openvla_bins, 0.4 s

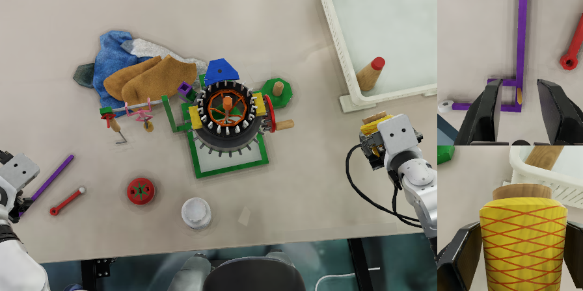R 307 -30 851, -12 -57 81, 91 -39 -14, 63. L -385 103 880, 5 9 99, 78 61 -9, 30. Camera 927, 0 -26 -96

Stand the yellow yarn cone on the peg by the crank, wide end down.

116 123 124 131 129 105 68 128 128 128 128 128 128 99
